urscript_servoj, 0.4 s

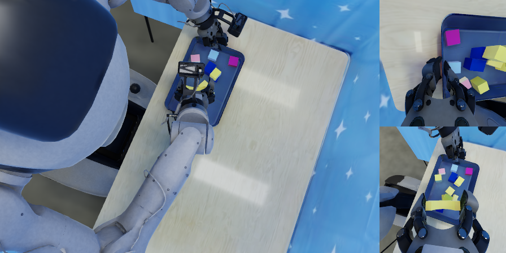R joints -33 -79 3 -92 -42 -27 39, 212 213 133, -25 73 -64, 95 32 0, 84. L joints 129 -71 -113 -115 53 -15 -43, 225 389 26, 53 -12 -84, 0 -99 15, 2. Camera 308 -59 1103, -6 15 -99, 92 39 0
servoj([-0.5688, -1.3872, 0.0524, -1.5973, -0.7299, -0.4684, 0.6741]) # right
rq_move(78) # right
servoj([2.2442, -1.2436, -1.9642, -1.9989, 0.9321, -0.2674, -0.7566]) # left
rq_move(250) # left

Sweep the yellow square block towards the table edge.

servoj([-0.6091, -1.1657, 0.0944, -1.8070, -0.7366, -0.4067, 0.6925]) # right
rq_move(161) # right
rq_move(255) # left
